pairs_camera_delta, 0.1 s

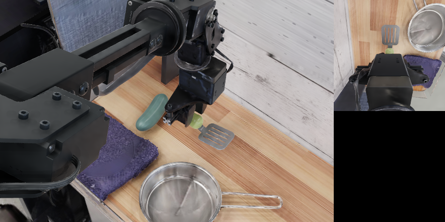R 29 -1 580, 1 61 79, -59 64 -49, 19. Camera 528, 0 -61 -79

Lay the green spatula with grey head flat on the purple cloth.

position x=-63 y=-6 z=-18 rotation rx=+0.5 ry=-1.0 rz=-1.5 grip=-19
